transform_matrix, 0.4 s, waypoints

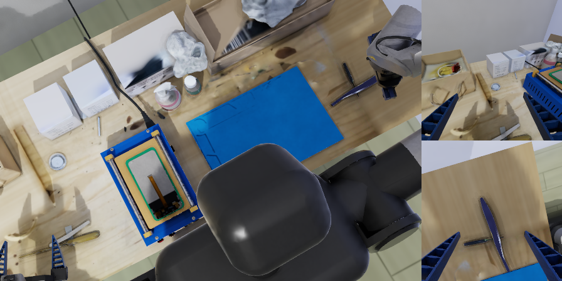R 206 -522 91, -7 -20 -98, -96 29 0, 101. L 248 406 203, 90 -37 -24, -38 -92 0, 101. Camera 77 45 1381, 15 -8 -99, -49 -87 0
right matrix: -0.281 -0.957 -0.066 0.206 -0.936 0.289 -0.203 -0.522 0.213 0.004 -0.977 0.091; gripper: 0.101
left matrix: 0.224 -0.384 0.896 0.248 -0.088 -0.923 -0.374 0.406 0.971 0.005 -0.241 0.203; gripper: 0.101

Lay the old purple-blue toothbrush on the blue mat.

right matrix: 0.046 -0.999 0.006 0.208 -0.978 -0.047 -0.205 -0.519 0.205 0.003 -0.979 0.044
